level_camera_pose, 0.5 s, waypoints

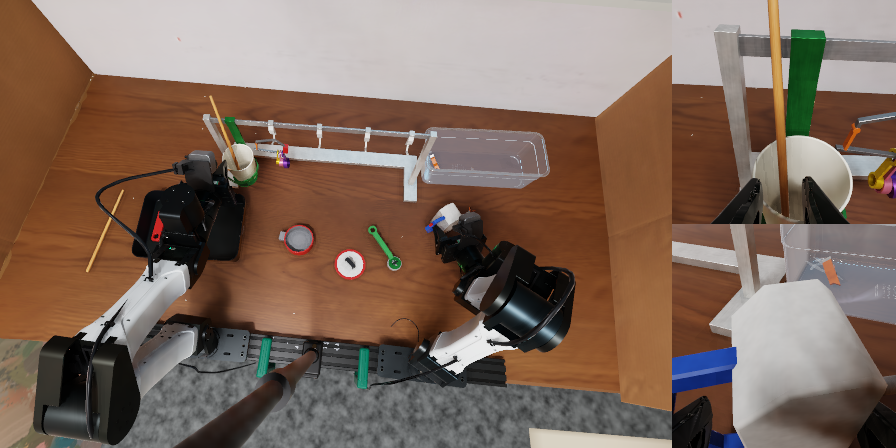R 296 816 298, -26 35 90, 96 1 27, 64. L -250 663 379, 9 24 97, 100 -5 -8, 18. Camera 871, 1 94 34, 100 -1 0
R574704325474535590596501527064 L437666345509524597600495492018

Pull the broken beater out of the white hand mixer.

R574704325469535588594501533064 L438666345509524597600495492017
